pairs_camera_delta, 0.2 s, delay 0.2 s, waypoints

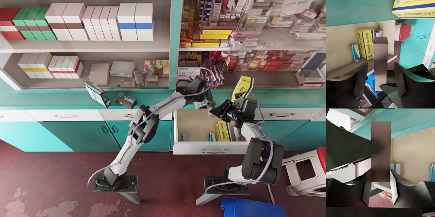R 276 20 1002, -47 -37 80, 71 39 59, 36. L 256 -23 1028, 66 4 75, 72 -34 -61, 55. Camera 1185, -1 -53 -85

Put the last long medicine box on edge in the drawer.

R: position x=+0 y=-1 z=+0 rotation rx=+0.4 ry=-0.1 rz=-0.1 grip=-7 | L: position x=-1 y=-1 z=-1 rotation rx=+0.2 ry=-0.2 rz=-0.3 grip=-20
